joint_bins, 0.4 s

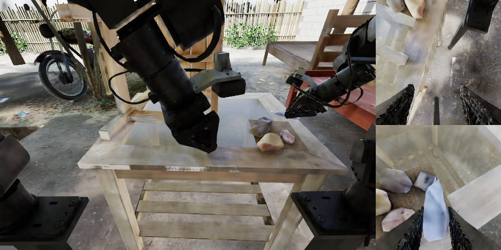R joints -23 93 49 -37 -39 -77, 302 -326 54, 36 53 -77, 82 -57 0, 36. L joints -76 81 58 -37 0 -1, 80 -26 127, 11 -47 -88, -97 -23 0, 69. Camera -172 2 304, 85 0 -52, -1 -100 -1

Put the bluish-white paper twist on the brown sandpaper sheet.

129 135 123 138 128 129 86 128 128 128 128 128 128 187
